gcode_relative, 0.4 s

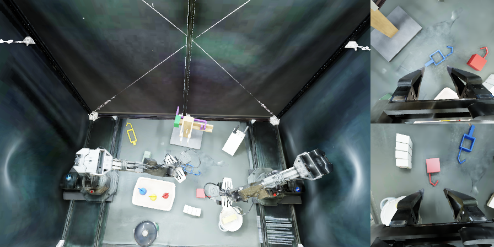R -59 -177 83, 9 40 -91, 99 -10 6, 51. L 83 8 72, 29 -44 -85, -82 -57 1, 62. Camera -205 21 1227, 44 -2 -90, 1 -100 3

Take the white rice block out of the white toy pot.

T1 G91 G1 X-38.3 Y-24.7 Z3.9 A-7.0 B0.4 C7.2 S50.0
